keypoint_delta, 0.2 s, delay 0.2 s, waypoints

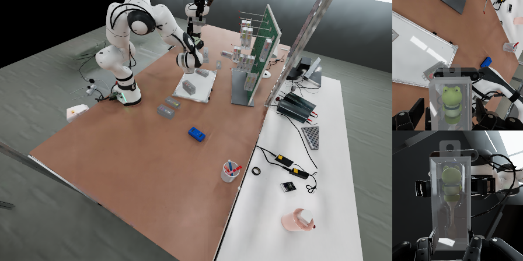R -20 407 1266, -1 -77 64, -17 63 76, 46. L 45 420 1278, 1 77 -63, 17 -63 -76, 76. Camera 876, 4 80 60, 100 -6 0

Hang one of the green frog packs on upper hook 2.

R501500500492525530506475470 L501501497499502504500497496
